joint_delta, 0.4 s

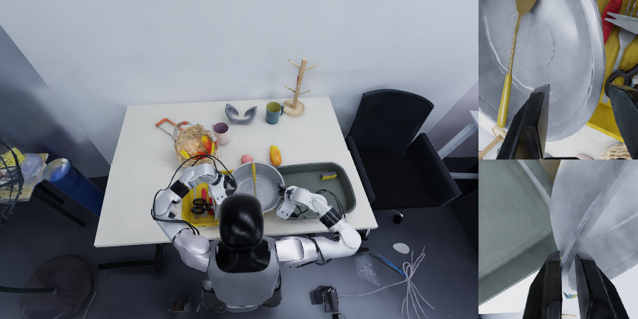R joints -17 -84 -3 -33 -22 -24 61, 260 -167 144, 52 24 -82, 28 86 43, 8. L joints -83 57 -55 4 -1 -37 -74, 281 39 147, 8 -47 -88, -13 87 -48, 43. Camera -191 19 1071, 55 -2 -83, -4 -100 0

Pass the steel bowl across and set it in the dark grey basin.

R508503489501500500493492 L468547514513418475439501
